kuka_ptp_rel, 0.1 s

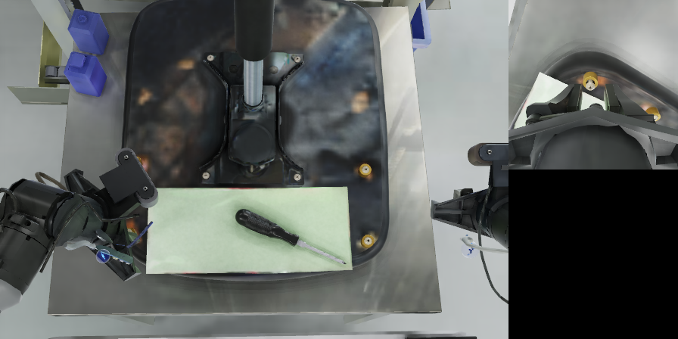R joints -3 55 -45 2 56 -2, 228 -306 136, 48 -2 -88, 5 100 0, 24. L joints -22 70 -51 -7 67 39, 201 188 100, 12 -17 -98, 85 52 1, 23. Camera 27 3 919, 30 0 -95, -2 -100 0

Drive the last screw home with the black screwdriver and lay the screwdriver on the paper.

R: PTP_REL {A1 3.71, A2 1.02, A3 -1.11, A4 -0.14, A5 1.09, A6 0.18}
R: GRIP(37.8)
L: PTP_REL {A1 1.59, A2 -1.11, A3 0.11, A4 -0.05, A5 -0.28, A6 -1.74}
L: GRIP(23.9)
